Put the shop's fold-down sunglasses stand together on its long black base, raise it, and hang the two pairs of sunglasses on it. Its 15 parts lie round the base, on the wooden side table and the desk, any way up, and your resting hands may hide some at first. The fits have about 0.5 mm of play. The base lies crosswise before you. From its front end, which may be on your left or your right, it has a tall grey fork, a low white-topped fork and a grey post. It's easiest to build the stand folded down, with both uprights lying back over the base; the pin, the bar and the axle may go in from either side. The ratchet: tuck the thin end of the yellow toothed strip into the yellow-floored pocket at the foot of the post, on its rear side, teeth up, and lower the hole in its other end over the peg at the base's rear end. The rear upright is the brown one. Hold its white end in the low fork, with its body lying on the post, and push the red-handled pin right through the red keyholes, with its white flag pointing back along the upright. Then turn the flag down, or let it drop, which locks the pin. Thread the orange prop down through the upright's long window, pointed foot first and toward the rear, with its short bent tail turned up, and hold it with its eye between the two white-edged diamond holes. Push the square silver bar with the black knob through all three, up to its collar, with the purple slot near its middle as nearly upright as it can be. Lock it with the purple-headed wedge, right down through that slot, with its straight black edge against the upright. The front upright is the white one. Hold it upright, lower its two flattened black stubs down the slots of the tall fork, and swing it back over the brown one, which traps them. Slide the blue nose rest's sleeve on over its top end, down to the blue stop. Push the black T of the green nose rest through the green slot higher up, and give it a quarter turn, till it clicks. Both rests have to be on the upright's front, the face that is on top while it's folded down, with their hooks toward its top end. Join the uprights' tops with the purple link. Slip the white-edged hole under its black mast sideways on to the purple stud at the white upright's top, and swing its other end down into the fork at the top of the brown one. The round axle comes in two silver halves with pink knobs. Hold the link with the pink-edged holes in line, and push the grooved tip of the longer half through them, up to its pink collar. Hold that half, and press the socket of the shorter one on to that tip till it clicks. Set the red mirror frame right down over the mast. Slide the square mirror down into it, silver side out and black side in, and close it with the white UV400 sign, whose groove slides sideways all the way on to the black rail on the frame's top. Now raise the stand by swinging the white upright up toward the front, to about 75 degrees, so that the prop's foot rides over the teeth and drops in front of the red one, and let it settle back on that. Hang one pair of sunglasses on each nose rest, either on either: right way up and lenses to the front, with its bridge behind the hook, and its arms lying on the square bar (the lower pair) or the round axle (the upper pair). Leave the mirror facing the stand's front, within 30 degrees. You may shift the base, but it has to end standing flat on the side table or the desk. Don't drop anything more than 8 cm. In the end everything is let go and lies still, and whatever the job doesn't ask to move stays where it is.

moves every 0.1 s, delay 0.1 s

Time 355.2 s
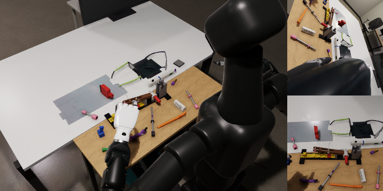C548 R583718506413549492456432559016e666735445 L490707421500544590533415541038e474718311

L505510504500502508500e498502505
L508515507500504510500e496503508
L510520509499505513500e495504511
L513525510499506516500e494505513
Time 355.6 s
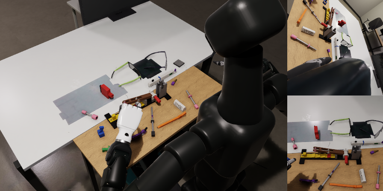C548 R583718506413549492456432559016e666735445 L493713423497545589548422541038e472718313

L517528511499508518500e494506515
L520532511499509519500e493506517
L521535510499511520500e493506519
L522539508498512521500e493505519
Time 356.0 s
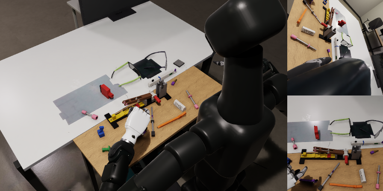C548 R583718506413549492456432559016e666735445 L500726426495546589573441534038e470719318

L522541506497513522500e493505520
L522541503497514521500e493504520
L519541502498514521500e493504519
L517540500498514520500e494503519
